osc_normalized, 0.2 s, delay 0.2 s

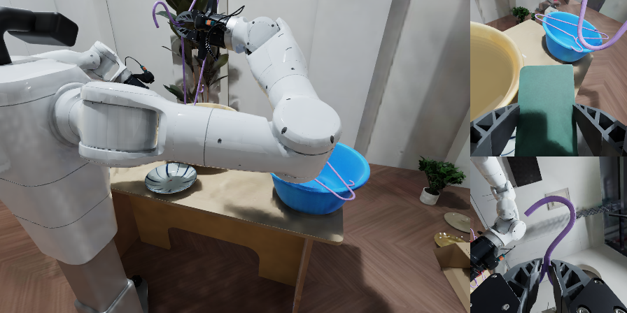R 376 -82 582, 8 99 11, 34 -13 93, 13. L 405 33 296, 28 -66 -70, -79 -57 22, 58. Camera -286 -516 637, 79 33 -51, 38 -92 0

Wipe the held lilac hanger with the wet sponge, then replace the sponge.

[0.000, 0.000, 0.000, 0.000, 0.000, 0.000, 1.00, -0.026, 0.016, -0.176, 0.100, 0.003, 0.042, 0.57]
